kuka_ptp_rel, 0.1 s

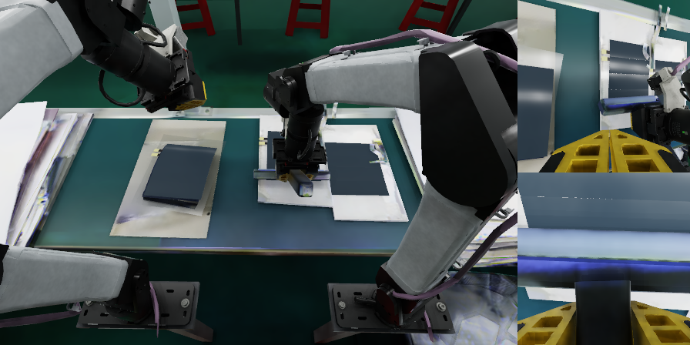R joints 31 102 69 -60 -4 29, 252 -66 59, -7 4 -100, 3 -100 -4, 29. L joints -10 75 76 -60 20 -22, 297 118 239, 40 -43 -81, 1 -88 47, 0. Camera -84 -1 553, 58 2 -82, 2 -100 -1

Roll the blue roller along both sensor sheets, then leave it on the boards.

R: PTP_REL {A1 -0.27, A2 0.11, A3 0.13, A4 -0.08, A5 -0.02, A6 -0.26}
R: GRIP(0.0)
